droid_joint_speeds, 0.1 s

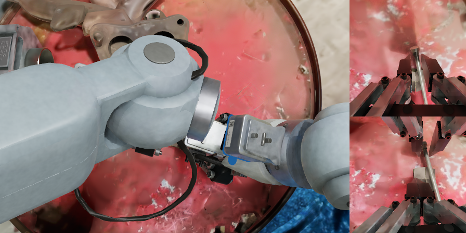R joints 1 87 -82 93 73 -24 24, 305 300 21, 20 67 -71, 98 -20 8, 0. L joints 163 16 -93 -120 -166 -42 -55, 330 341 29, 15 18 -97, 96 -25 10, 15. Camera 145 201 701, 29 16 -94, 4 -99 -15

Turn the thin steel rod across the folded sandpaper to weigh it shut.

[0.00, 0.00, 0.00, 0.00, 0.00, 0.00, 0.00, 1.00, 0.00, 0.00, 0.00, 0.01, 0.00, 0.00, 0.01, 0.85]
